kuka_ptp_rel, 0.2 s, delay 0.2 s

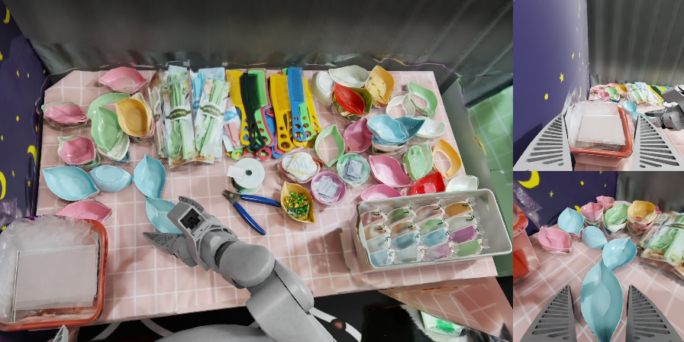R joints -37 -10 -32 -99 3 -58 17, 571 70 26, 51 48 -71, 68 -73 0, 96. L joints 123 -18 -9 -167 4 25 -21, 348 270 252, 92 0 -38, 0 -100 1, 119. Camera 314 -5 941, 36 -14 -92, -12 -99 10

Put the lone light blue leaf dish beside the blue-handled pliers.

R: PTP_REL {A1 0.04, A2 -0.01, A3 -0.03, A4 0.06, A5 0.06, A6 0.03, A7 -0.08}
R: GRIP(95.3)
